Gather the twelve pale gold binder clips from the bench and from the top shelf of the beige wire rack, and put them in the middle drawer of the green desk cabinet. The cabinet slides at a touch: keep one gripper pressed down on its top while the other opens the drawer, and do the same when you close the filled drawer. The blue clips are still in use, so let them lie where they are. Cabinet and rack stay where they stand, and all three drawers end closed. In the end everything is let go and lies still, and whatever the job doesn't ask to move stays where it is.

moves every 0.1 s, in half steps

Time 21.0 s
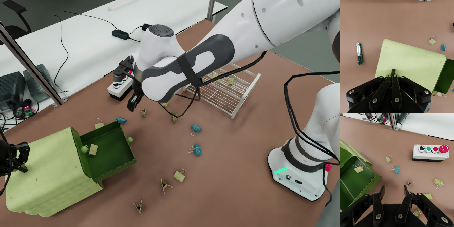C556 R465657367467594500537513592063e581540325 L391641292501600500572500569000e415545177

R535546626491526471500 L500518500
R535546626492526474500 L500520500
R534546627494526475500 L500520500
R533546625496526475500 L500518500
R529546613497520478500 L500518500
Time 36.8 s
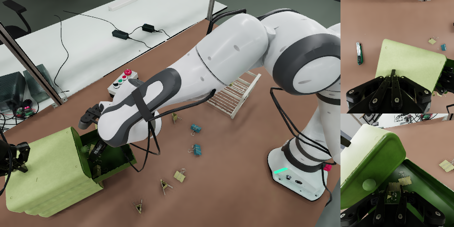C556 R429669313444577468513546588039e561558327 L391641292501600500572500569000e415545177

R498494499 L500520500
R497494501 L500520500
R497494501 L500520500
R497494501 L500518500
R498496499 L500518500
L500518500
L500518500
L500518500
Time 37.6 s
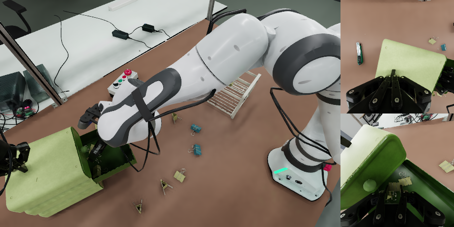C556 R428668313444577469513546588039e561557327 L391641292501600500572500569000e415545177

R500496500500498500514 L500518500
R502496501500498500511 L500518500
R504496501500500500511 L500516500
R505496504500500500506 L500516500
R518478509 L500516500
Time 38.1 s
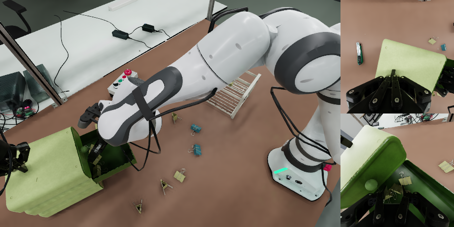C556 R429667313444577469513545588050e563555327 L391641292501600500572500569000e415545177

R530460517 L500518500
R557434531503496499512 L500518500
R573422539507492498512 L500518500
R592422552514486497511 L500518500
R600430560519482494500 L500518500
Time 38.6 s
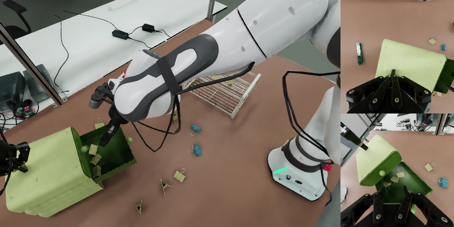C556 R445649324447580470506538592062e579541326 L391641292501600500572500569000e415545177

R605446568522478493500 L500518500
R606454571522476493500 L500518500
R609466574522472493500 L500518500
R611474576524470492500 L500518500
R609486580523470489500 L500518500
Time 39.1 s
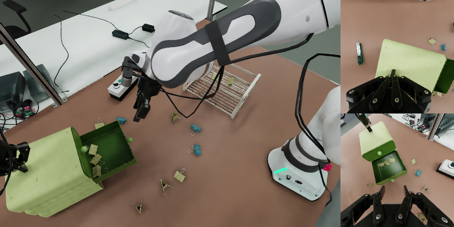C556 R473639343459588477485518597063e600531322 L391641292501600500572500569000e415545177

R609494580523470489500 L500518500
R608500582523466489500 L500518500
R608500582523466489500 L500518500
R608498582521466489500 L500520500
R608498582519464488500 L500520500
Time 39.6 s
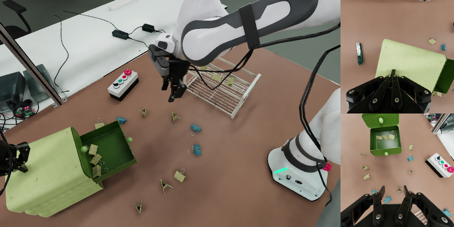C556 R501639365474596486456502590063e612528319 L391641292501600500572500569000e415545177

R608500582517464487500 L500520500
R607500581516464487500 L500518500
R607500581516466487500 L500518500
R607500581513468488500 L500518500
R605502579513468488500 L500518500
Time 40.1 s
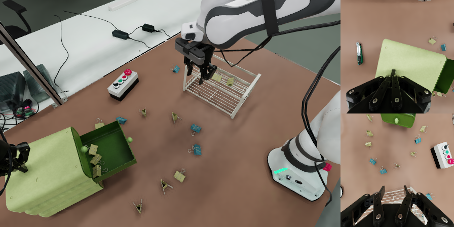C556 R529639387489599494430497572063e620527318 L391641292501600500572500569000e415545177

R605504581510470489500 L500518500
R595506573508474490500 L500518500
R587508566506478489500 L500518500
R570514553505484491500 L500516500
R556516546504486495500 L500516500
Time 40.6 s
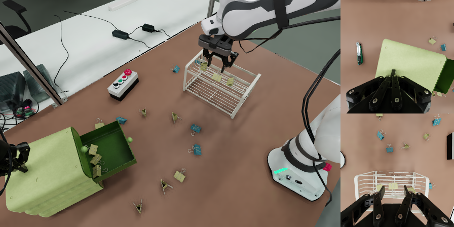C556 R552641404499600499417500556063e623527319 L391641292501600500572500569000e415545177

R534524529501490498500 L500516500
R518528519 L500518500
R502518505 L500518500
R499506504 L500518500
L500518500
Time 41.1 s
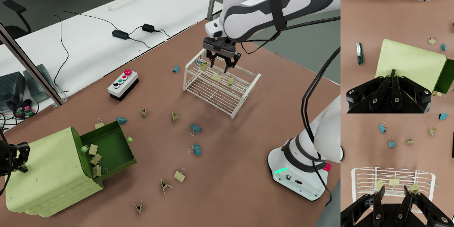C556 R556645407500600499416500554063e622527321 L391641292501600500572500569000e415545177

L500518500
L500518500
L500518500
L500518500
L500518500
R501516496 L500518500
R503532492 L500518500
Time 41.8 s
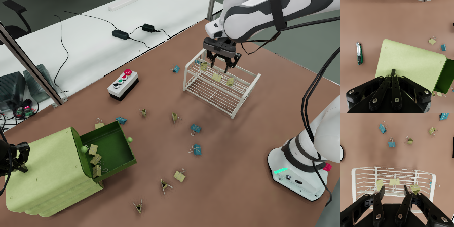C556 R556646407500600499416501554063e621527321 L391641292501600500572500569000e415545177

R501544496 L500520500
R497542501 L500520500
R497532503 L500520500
R497528501 L500518500
R498520499 L500518500
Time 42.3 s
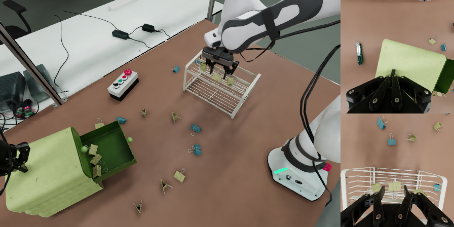C556 R556655407500600499416501554063e619527324 L391641292501600500572500569000e415545177

R498516499 L500518500
R497508501502500501460 L500518500
R497504501502500501460 L500518500
R497502501500500500460 L500518500
R498502499500502500460 L500518500
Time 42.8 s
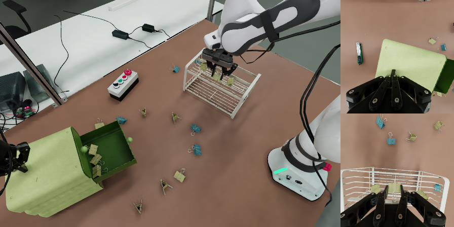C556 R556656407500600500416500554041e618528325 L391641292501600500572500569000e415545177

R498502499500502500460 L500516500
R498502499500500500460 L500516500
R499502502500500500460 L500516500
L500518500
L500518500
L500518500
L500518500
R488484491 L500518500
R475466482 L500518500
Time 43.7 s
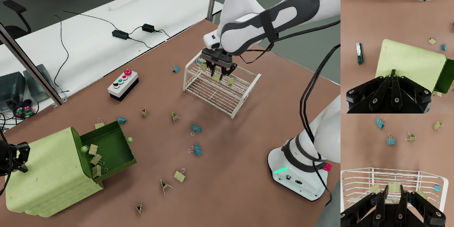C556 R555655406500600500416500554041e618528325 L391641292501600500572500569000e415545177

R438456454499502502490 L500518500
R415460435 L500518500
R395478421497504501490 L500520500
R391484424497506503490 L500520500
R391488426497508503490 L500520500
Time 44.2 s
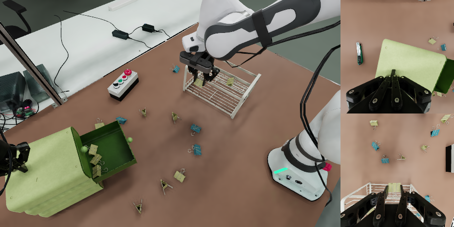C556 R530648389497600499418499557041e615528322 L391641292501600500572500569000e415545177

R391488424497508503490 L500518500
R389490424497506503490 L500518500
R389490425497506503490 L500518500
R389492424497506503490 L500518500
R388492421497508503490 L500518500
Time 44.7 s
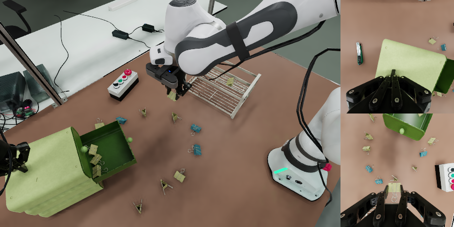C556 R501647368494600496422497562041e603530324 L391641292501600500572500569000e415545177

R389490424496508505490 L500518500
R391490426497506503490 L500518500
R389490425497506503490 L500516500
R387490425497508503490 L500516500
R388492427499508504490 L500516500
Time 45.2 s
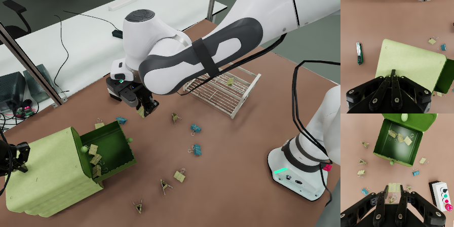C556 R472646348489599494426496567041e588536326 L391641292501600500572500569000e415545177

R390492428497506501490 L500518500
R389502425497506501490 L500518500
R387510429497506501490 L500518500
R394534434499504504490 L500518500
R398550435499504502490 L500518500
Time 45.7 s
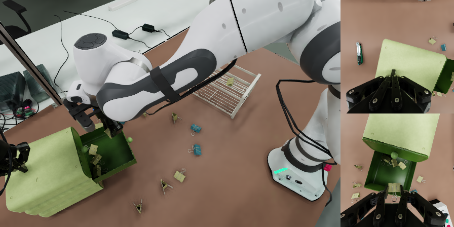C556 R444652328486599492430496571041e568549326 L391641292501600500572500569000e415545177

R422564452499504502490 L500518500
R440566467 L500518500
R468554488499502502490 L500518500
R479540494 L500518500
R490526498 L500520500
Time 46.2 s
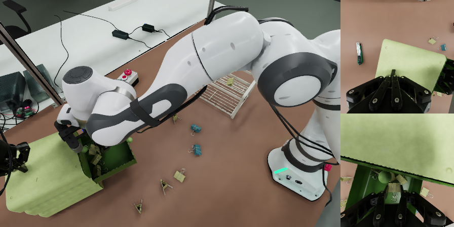C556 R433668322485598491431496572041e556563325 L391641292501600500572500569000e415545177

R492518497 L500520500
R494510500 L500520500
R496508501 L500518500
L500518500
R499496502 L500518500
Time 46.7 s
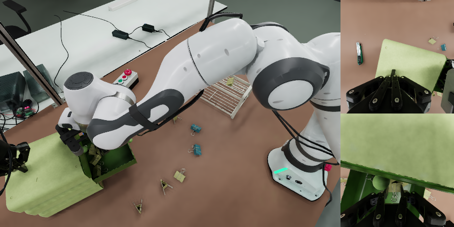C556 R432671321485598491431496572041e555565325 L391641292501600500572500569000e415545177

R499496502 L500518500
R499496502 L500518500
R499496502 L500518500
R499496502 L500518500
R499496502 L500518500
R500496500 L500518500
L500518500
L500518500
L500518500
L500516500
L500516500
R500498500500500500514 L500518500
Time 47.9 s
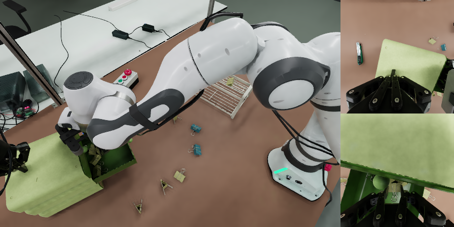C556 R432671321485598491431496572041e555565325 L391641292501600500572500569000e415545177

R500498500500500500511 L500518500
R500496500500500500511 L500518500
R502494501500500500505 L500518500
R506472502 L500518500
R511450504 L500518500
